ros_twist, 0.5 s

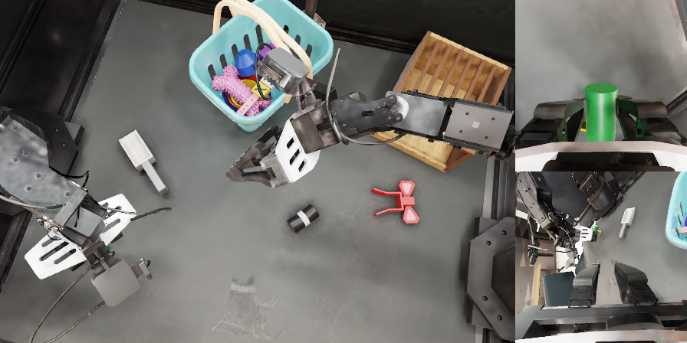R 24 37 214, -31 77 -55, 72 -19 -66, 29. L -121 252 73, -18 20 -96, -79 56 26, 38. Camera -115 -29 700, 28 8 -96, 24 -97 -1

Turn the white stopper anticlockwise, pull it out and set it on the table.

right_twist: {linear: {x: -0.001, y: -0.001, z: 0.000}, angular: {x: 0.00, y: 0.00, z: 0.00}}
right_gripper: {position: 0.030}
left_twist: {linear: {x: 0.008, y: -0.018, z: 0.043}, angular: {x: 0.59, y: 0.12, z: 1.22}}
left_gripper: {position: 0.000}
